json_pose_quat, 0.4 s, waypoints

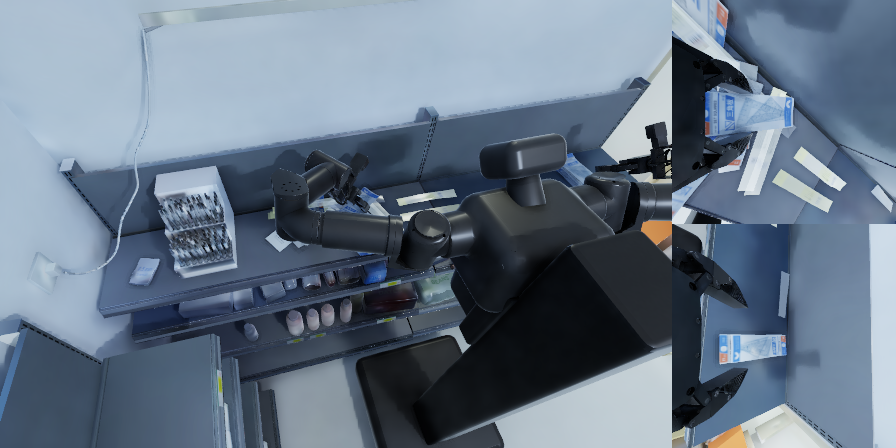R 310 -678 142, 68 4 -73, 5 -100 -1, 103. L 437 235 28, 25 -36 -90, -78 -63 4, 75. Camera -367 512 1027, 59 -14 -80, -23 -97 0
{"right": {"position": [0.310, -0.678, 0.142], "rotation": [0.015, -0.930, -0.022, -0.366], "gripper": 0.103}, "left": {"position": [0.437, 0.235, 0.028], "rotation": [0.114, 0.881, -0.415, 0.196], "gripper": 0.075}}

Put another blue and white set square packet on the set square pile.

{"right": {"position": [0.310, -0.678, 0.143], "rotation": [0.013, -0.931, -0.022, -0.365]}, "left": {"position": [0.436, 0.236, 0.048], "rotation": [0.113, 0.881, -0.414, 0.198], "gripper": 0.062}}
